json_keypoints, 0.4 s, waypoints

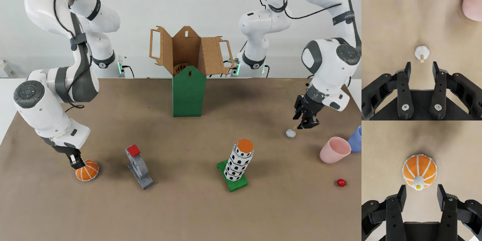R 663 -358 116, -1 1 -100, 89 46 -1, 51. L 497 467 94, 0 0 -100, 100 6 0, 44. Camera 1045 -31 878, -58 3 -81, 2 100 2
{"right": {"points": [664.6, -359.6, 235.7, 631.9, -374.7, 115.9, 694.5, -342.2, 115.5]}, "left": {"points": [497.9, 467.2, 213.9, 529.6, 468.8, 93.7, 465.3, 464.7, 94.0]}}

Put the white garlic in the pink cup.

{"right": {"points": [664.5, -359.3, 235.7, 632.2, -374.5, 115.9, 694.1, -342.3, 115.5]}, "left": {"points": [495.4, 467.2, 181.1, 527.6, 469.0, 61.0, 462.5, 464.6, 61.2]}}
